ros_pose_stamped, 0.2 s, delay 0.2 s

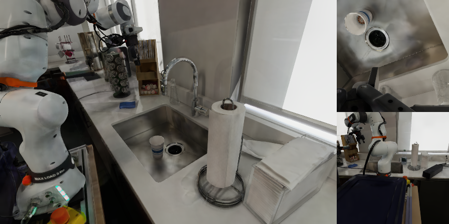R 466 453 311, 4 -28 -96, 37 90 -25, 88. Camera 195 -562 550, 35 80 -48, 90 -43 -8
pose: {position: {x: 0.4661, y: 0.4526, z: 0.3106}, orientation: {x: 0.181, y: 0.973, z: -0.137, w: 0.045}}
gripper: {position: 0.0882}

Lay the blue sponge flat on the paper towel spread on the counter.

pose: {position: {x: 0.4716, y: 0.4550, z: 0.3131}, orientation: {x: 0.193, y: 0.968, z: -0.151, w: 0.061}}
gripper: {position: 0.0881}
